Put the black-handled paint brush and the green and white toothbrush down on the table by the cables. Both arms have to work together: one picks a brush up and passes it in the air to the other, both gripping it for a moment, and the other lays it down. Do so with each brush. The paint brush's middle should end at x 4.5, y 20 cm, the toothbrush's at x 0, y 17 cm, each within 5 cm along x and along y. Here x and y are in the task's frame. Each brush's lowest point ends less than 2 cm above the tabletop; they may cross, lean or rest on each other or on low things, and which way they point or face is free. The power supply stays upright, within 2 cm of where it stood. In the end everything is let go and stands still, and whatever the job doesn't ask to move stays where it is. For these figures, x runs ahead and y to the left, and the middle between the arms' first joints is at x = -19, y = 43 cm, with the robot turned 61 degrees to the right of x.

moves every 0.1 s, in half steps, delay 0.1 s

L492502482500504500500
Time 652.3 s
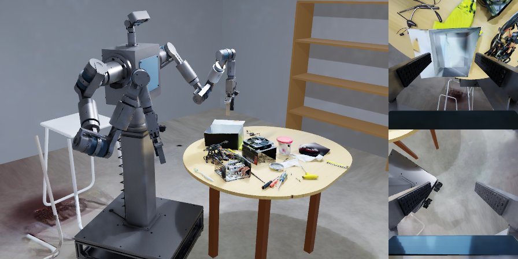C520 R467661599523597495527489404093e414636575 L554670787500600500467500406092e518640817

R497504501 L487504463501506498500
R496504500 L475508435499510497491
R497502501 L468512415499514497491e501502473
L461514402499518497486e503498470
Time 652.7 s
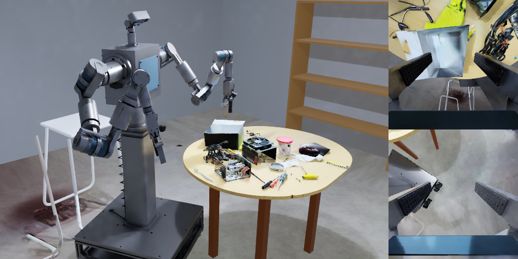C520 R467661599523597495527489404093e414636575 L550672776501600499461499408087e517641811

R497502501 L456514395499522497492
L454514387498520496488
L454514387498520496492
L455514389499520497487e502486448
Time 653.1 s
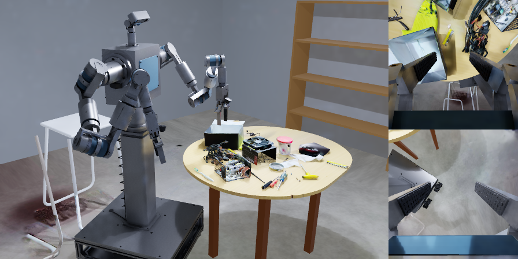C520 R467661599523597495527489404093e414636575 L540674753502600497447499415071e516641801

L456514388499520497492e504482449
L457512389498520496488
L456512388498518496492
L456514388498520496487
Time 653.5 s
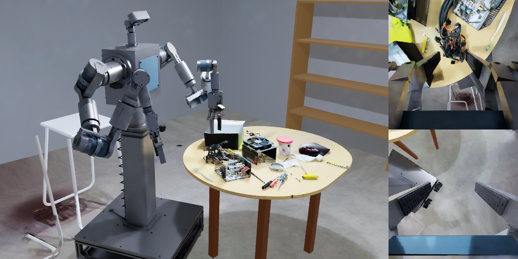C520 R467661599523597495527489404093e414636575 L529678728503600495435498424056e515639788

L456514388498520496492
L455514389499520497488e491468435
L456514388498520495492e489462434
L458526391498520495491
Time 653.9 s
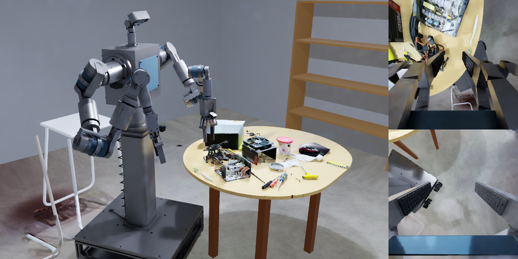C520 R467661599523597495527489404093e414636575 L520680707503600494426498433043e512634775

L462536393498520496495
L476560424499510497500
L491580456
L500576479
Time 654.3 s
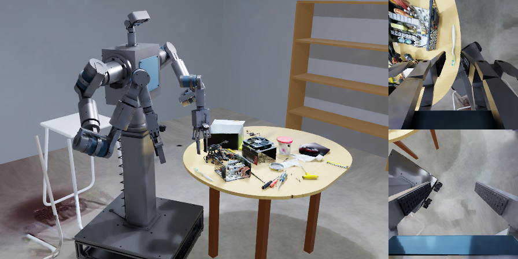C520 R467661599523597495527489404093e414636575 L511691684504600491417498444034e507630763

L505566496
L507548499
L507532499e480522503
L507516499e484518500
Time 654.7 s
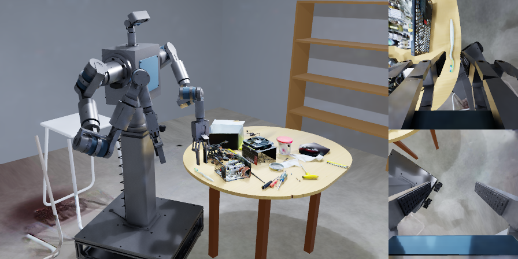C520 R467661599523597495527489404093e414636575 L510702682504600491418498443034e504633764

L503506502
L506502501
L506502501
L504502500
L506502501
L504500500
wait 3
L504528498500510500495
L510558494498518499495
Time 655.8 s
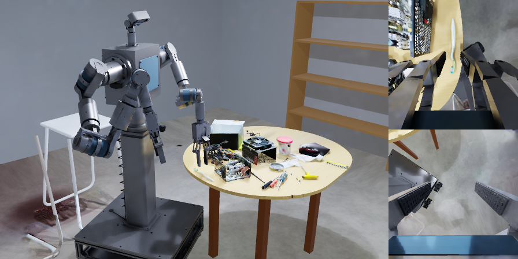C520 R467661599523597495527489404093e414636575 L511704683504600492418499443034e502635764

L506554497500510500500
L502540501e477520501
L500524500e475522500
L497516501
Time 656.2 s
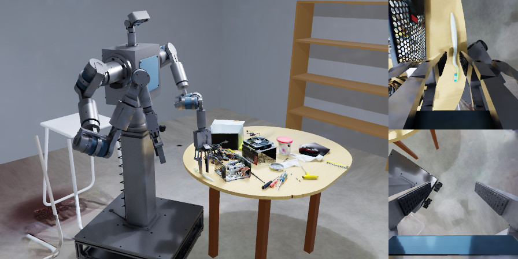C520 R467661599523597495527489404093e414636575 L513715682504600491413499450029e500638765

L498508499
hold
hold
hold
